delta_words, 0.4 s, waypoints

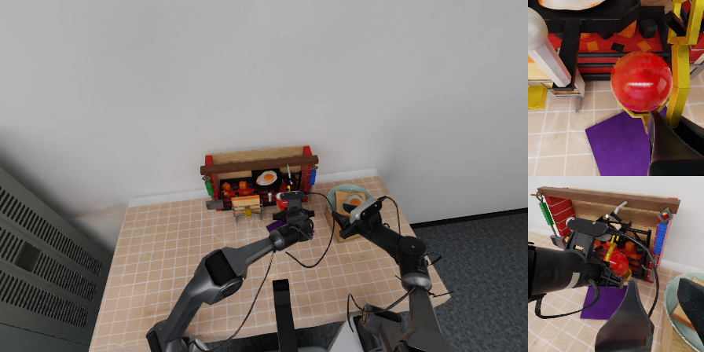R 218 674 425, -54 33 77, 82 1 57, 42. L 74 805 518, -4 69 72, 100 -1 7, 7. Camera 939, -2 76 65, 100 3 0

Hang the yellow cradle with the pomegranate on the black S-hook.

R right 0 close 1 L right 1 down 11 near 3 tipleft 1 close 7
